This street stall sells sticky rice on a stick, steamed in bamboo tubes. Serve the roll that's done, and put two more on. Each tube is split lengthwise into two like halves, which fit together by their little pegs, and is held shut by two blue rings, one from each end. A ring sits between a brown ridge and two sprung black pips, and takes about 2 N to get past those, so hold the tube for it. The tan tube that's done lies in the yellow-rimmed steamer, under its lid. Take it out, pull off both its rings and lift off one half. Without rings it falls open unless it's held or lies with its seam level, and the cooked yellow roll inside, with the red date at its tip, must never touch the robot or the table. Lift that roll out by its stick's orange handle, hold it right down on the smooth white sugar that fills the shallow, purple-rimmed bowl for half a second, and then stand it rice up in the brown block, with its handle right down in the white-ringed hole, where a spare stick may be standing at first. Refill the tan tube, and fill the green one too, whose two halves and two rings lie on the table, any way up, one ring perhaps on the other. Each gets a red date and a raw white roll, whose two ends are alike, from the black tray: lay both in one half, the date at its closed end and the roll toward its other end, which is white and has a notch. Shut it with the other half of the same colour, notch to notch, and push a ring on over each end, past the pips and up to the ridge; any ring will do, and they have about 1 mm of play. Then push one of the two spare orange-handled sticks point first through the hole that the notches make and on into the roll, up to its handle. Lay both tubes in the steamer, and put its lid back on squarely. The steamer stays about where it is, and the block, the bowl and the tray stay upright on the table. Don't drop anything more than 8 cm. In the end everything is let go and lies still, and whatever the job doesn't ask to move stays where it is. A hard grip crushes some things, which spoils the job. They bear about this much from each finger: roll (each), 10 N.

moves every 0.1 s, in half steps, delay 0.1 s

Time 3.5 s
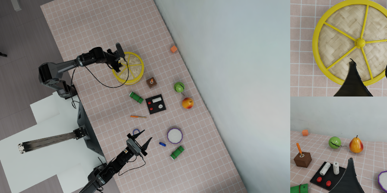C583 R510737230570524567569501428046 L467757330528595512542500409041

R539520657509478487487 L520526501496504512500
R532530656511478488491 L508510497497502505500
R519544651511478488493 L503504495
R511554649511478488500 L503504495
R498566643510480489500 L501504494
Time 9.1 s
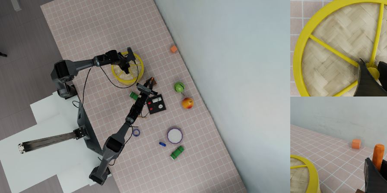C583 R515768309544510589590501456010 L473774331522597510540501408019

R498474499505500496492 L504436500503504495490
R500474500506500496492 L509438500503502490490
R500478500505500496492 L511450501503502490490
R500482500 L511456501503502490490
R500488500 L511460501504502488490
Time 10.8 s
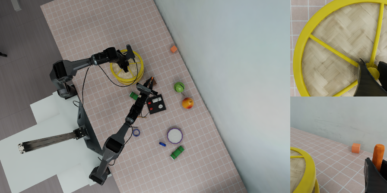C583 R515765309544507589590499456010 L474765332523597511539501408019

R516488470473504482492 L494460521500492496490
R518492455457506478492 L490442529501488494490
R525504434437506470492 L486422545505484487490
R529512422426504464492 L482414556507482481490
R528528411415498463492 L478416574508476480490
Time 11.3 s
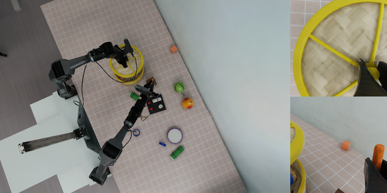C583 R517758301548521585586469459010 L473753339530594516546501411019

R523538402411494463492 L474420586508472480490
R520552396408488469492 L469442599506468483490
R515558391406482469492 L466460606505468487490
R510566388405474474492 L463492611502466492490
R507572386408470482492 L463520611498466499490
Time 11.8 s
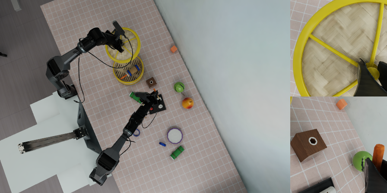C583 R521762282550554568574433500010 L466739360537588529563499422019

R501580384409464489492 L466556606493468505490
R496584381410462496492 L468576603489468508490
R491588381411456504492 L468592594487472511490
R489590382414454510492 L469600587486474513490
R486596383418450519492 L469606578486476513490
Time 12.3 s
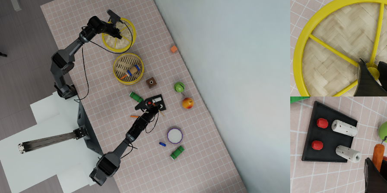C583 R521774259538584539560446558010 L459752380527592530578498437019

R482608383418448528492 L470612572484476514490
R478612390426450534492 L472614567486478513490
R476608398435454539492 L476616564487480511490
R479586422451468533492 L478614552491484509490
R480566443466478527492 L482610545495486506490
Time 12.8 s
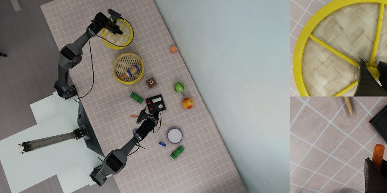C583 R520792241515599506538488592010 L454774392515596523586499448019

R483542464479490519492 L487586534498490504490
R487526477486496513492 L488570523499492502490
R489518483491500509492 L491548513
R489518483493502510492 L494532508
R489520483493504510492 L495522504
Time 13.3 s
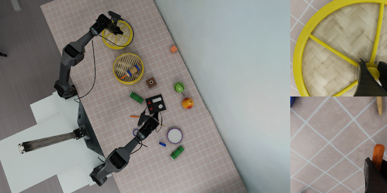C583 R519794238511599501534495594010 L452784396514596524588499452019

R489518483493502510492 L495520502
R490516484494502508492 L495522502
R494512490495502504492 L495518502
R496508495 L495512502
R496506495 L497506501
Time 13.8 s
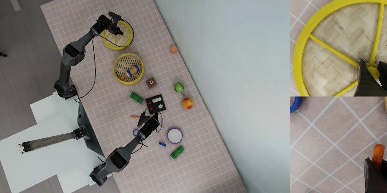C583 R518796237508600499535498594010 L452786397513596523588500453019

R497504496
hold
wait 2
R501508503 L500504500
R503516504501504498492 L502508501
R504528502 L507518499
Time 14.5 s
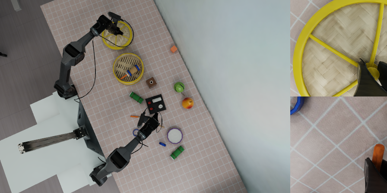C583 R517797236506600498535500593010 L452786397513596523588500453019

R506534501 L510526498
R509528505 L510526498
R509520505 L507524499
R509510505 L505516498
R509506505 L505510498
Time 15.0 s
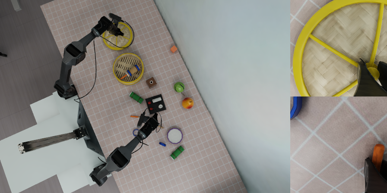C583 R516802235505600497537501593010 L452791398512596523589500454019

R509506505 L504504497
R509506505 L505504496
R509508505502498496516 L505504496
R509506505502498496516 L505504496
R507506504502500496511 L505504496
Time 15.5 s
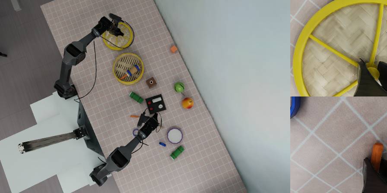C583 R517802236506600498536500593018 L452791398513596524589500454019

R503508499 L505504496
R501506498 L505504496
R501506498 L502504496
R501496498 L502502496499502502519
R499486497 L502502496499502502519
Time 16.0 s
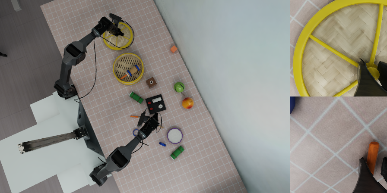C583 R517802236507600499537499593024 L452791398513596524589500454022

R494460499 L502502496497502501515
R488436501502502501500
R485420486505516498500 L495490497
R482404473512528495500 L493482496
R473404448517550493500 L490458488
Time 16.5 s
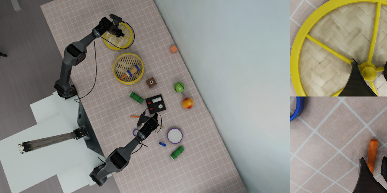C583 R516797235507600499540498591024 L453792397513596524588500453037

R465416428521566495500 L490434479
R457424417526580493500 L502422461500504500500
R453426413531588491500 L518420444501508498500
R449432411537592490500 L542434414501516498500
R446436412539594489500 L556452391498518499500
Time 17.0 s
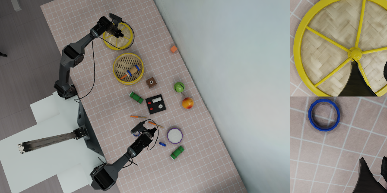C583 R506783214514599506583485554024 L455781389513597522586500449037

R445442414542592488500 L564464371497522501509
R445448415545590487500 L566466358497524501509
R448456426543582486500 L562472350497526501509
R452462435542574488500 L558474348499526502505
R467468458534554491500 L555482349500528500505
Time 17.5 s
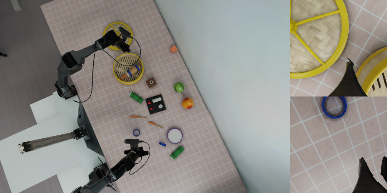C583 R494776195529594517596472492024 L470777358515597517575500433049

R481474475525536490500 L554486348500528500500
R493476492517520493500 L547490360498526499500
R499478502510510494500 L543492373499524497500
R502478505507504495500 L527494413501516498500
R501480507507502495500 L518496444501510498500
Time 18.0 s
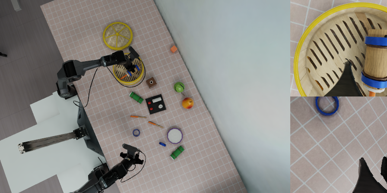C583 R491775191534592520592471474024 L479778331516598512561500421052

R501480507505500496500 L510492476
R501480507505500496500 L505488494
R502484505 L502488501
R502488505 L501488503
R503490504 L501488503
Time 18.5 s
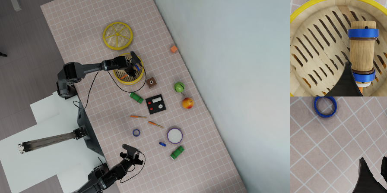C583 R492774191536591521591470473024 L480779326516598511558500419052

R501494503 L501488503
L501490503
L502490501
L502494501
hold
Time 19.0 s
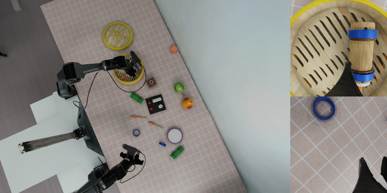C583 R492773191537590522591470473024 L480778326517598512559500419052

hold
hold
L502510505
L502522510500502500500
L506544514
L507566517
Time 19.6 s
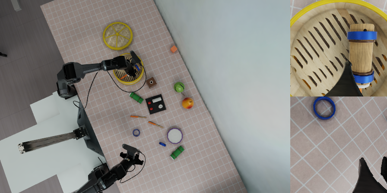C583 R492773191537591522591470473024 L481778326518598512558499419052

L508574515500504504500
L504572513
L502554510
L500540509
L498528508
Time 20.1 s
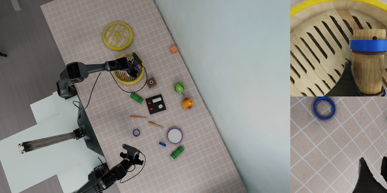C583 R492773191537591522591470473024 L483788328519597512558499418052

L496522507
L495520506
L495518506
L493518505498500504494
L495514506499500502494
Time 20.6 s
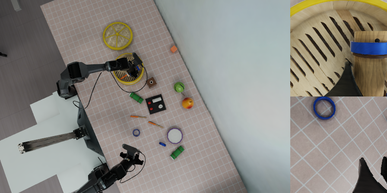C583 R492773191537591522591470473024 L483790328518598512557500418050

L496508503499500502488
L500504500500500500488
L501502498500500500488
L498502499500500500488
L498502499500500500494
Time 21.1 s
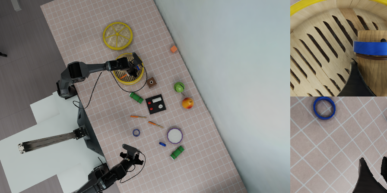C583 R492773191537591522591470473024 L482791329518598512557500418038

L498500499500500500494
L498494499499500502494
L496488498499500502504
L497470496
L498452495
L499428497
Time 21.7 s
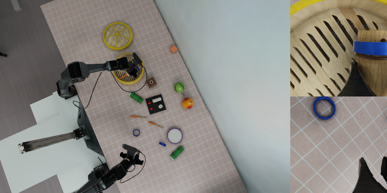C583 R492773191537591522591470473024 L482790329517598512557500418038

L503408499
L504410497
L504420497499500493500
L503444499499500493500
L504460497
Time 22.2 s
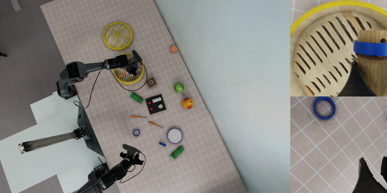C583 R492773191537591522591470473024 L481781329514598512557502418038

L504466497
L504466497
L504468497
L504468497
L505472498
L503482499
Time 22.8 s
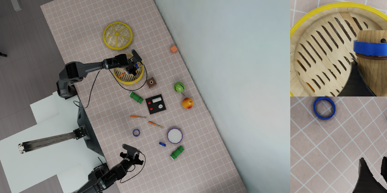C583 R492773191537591522591470473024 L482777328516598512557500418038

L500492500
hold
hold
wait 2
R500492504498492495500 L504498488498498499500
R500482509497486489500 L506494479497498496500
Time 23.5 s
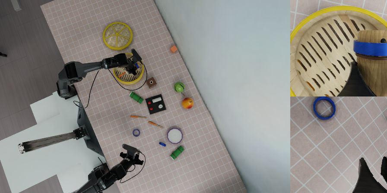C583 R492773191537590522591470473024 L482776328517598511557500418038

R497464519495472479500 L508484450490496493500
R494450524492462471500 L511476422486494488500
R492440534485448463505 L510476388479494489500
R490436542482438457505 L509480368474494489500
R486440549476432454509 L509488352469492491500
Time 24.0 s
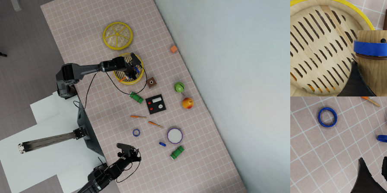C583 R490763198545584530588452501028 L483771313523597502559488420038

R484444553473428452507 L505494345466490492500
R484450557470428453511 L503502342464490495500
R482456561468428452508 L501510341464490500500
R481464564466428453510 L497520343463488506500
R480470566464428452507 L495528344466488509500
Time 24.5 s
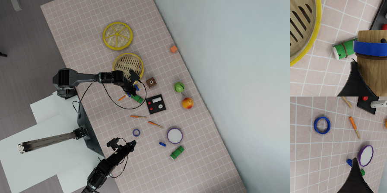C583 R485753211552575541555434551045 L483770282525595481563469428038

R480482569461430453511 L492536359469488513500
R478492570459430452508 L491546374473490518500
R475504570457432453510 L492548410481492515500
R473510574457432453507 L495544439486492513500
R471518575457432453506 L499530468494494508500
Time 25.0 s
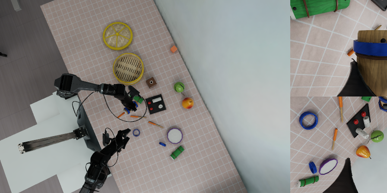C583 R478751226552571547501445583061 L481774259519592466568463437038

R470524577455432452500 L500524482497496505500
R465534577454434454500 L501520489
R463542576454434454500 L502518492
R464550569457440457500 L502518492
R468556562457444460500 L502518492
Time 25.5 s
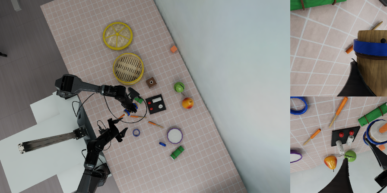C583 R470758240551571548450480584063 L481775258518592466570463438038

R476546546468458470500 L501514494
R484536532477470479500 L500510496
R493520519488484489500 L499506497
R498510513495490493500 L498504499
R500506509496494495500
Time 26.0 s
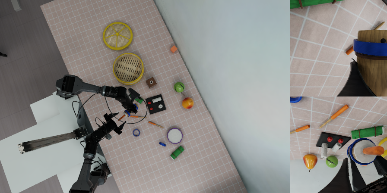C583 R467765246551572546434499575063 L481777257518592466570464439038

R501504507497496496500
R501504507497496496500
R503506504
R501506503
hold
